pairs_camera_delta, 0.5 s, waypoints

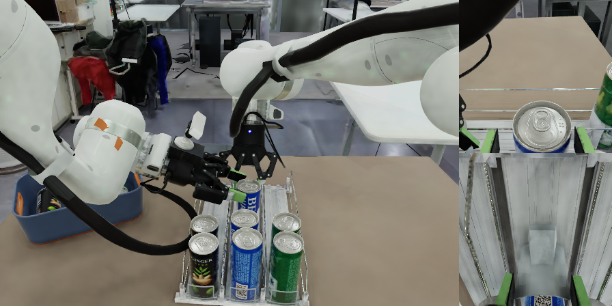R 42 89 834, -4 99 16, 100 5 -6, 47. L 27 74 727, 93 33 14, -4 49 -87, 64. Camera 558, 1 -87 -49

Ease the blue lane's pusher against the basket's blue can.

R: position x=+1 y=+6 z=+1 rotation rx=+1.0 ry=+0.0 rz=-0.1 grip=-40 | L: position x=-59 y=-33 z=-25 rotation rx=-0.1 ry=-0.7 rz=-0.3 grip=+1
